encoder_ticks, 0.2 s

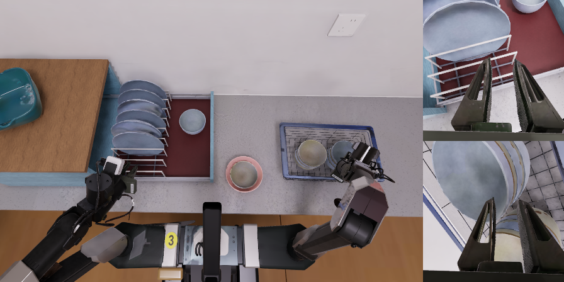R joints -32 93 -47 10 0 97, 286 -498 128, 41 -30 -86, -69 51 -50, 19. L joints -31 53 -44 20 15 -6, 222 253 271, 80 -24 -55, -29 -96 0, 19. Camera 5 -1 1025, 38 0 -92, 1 -100 1
1685,3101,1510,2163,2050,3147,19,1697,2652,1548,2270,2216,1979,19

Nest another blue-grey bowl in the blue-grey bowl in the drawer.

1684,3104,1509,2164,2050,3148,20,1697,2652,1548,2270,2216,1979,20
